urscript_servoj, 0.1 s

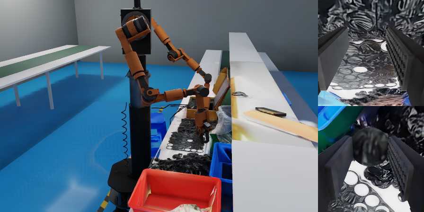R joints 117 -60 -113 -81 32 87 70, 408 -406 142, 16 -2 -99, -81 -57 -12, 34. L joints -127 -108 128 -14 -50 54 -78, 451 41 77, -19 -46 -87, 92 -39 1, 37. Torso joints 192. Base. Camera 131 -1903 909, 0 94 -34, 100 0 0
servoj([2.0352, -1.0495, -1.9733, -1.4052, 0.5655, 1.5256, 1.2212]) # right
rq_move(137) # right
servoj([-2.2199, -1.8876, 2.2422, -0.2392, -0.8721, 0.9436, -1.3632]) # left
rq_move(124) # left
set_torso([0.192])
set_base([0.000, 0.000, 0.0000])

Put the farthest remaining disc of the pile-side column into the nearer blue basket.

servoj([2.0287, -0.9808, -1.9648, -1.4270, 0.6011, 1.4777, 1.0400]) # right
rq_move(146) # right
rq_move(121) # left
